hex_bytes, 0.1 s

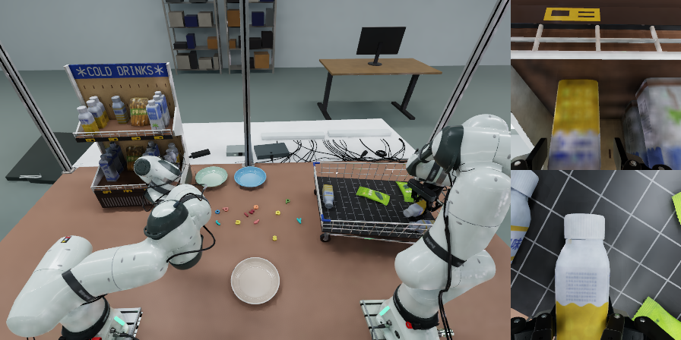R 780 867 816, 1 100 -1, -42 1 91, 46. L -463 785 1053, -6 60 79, -100 -2 -6, 73. Camera 996, 0 61 79, 100 0 0

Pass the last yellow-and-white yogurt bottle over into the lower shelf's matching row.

8558296AF7E9833812EE47FF8016A58008008002E5
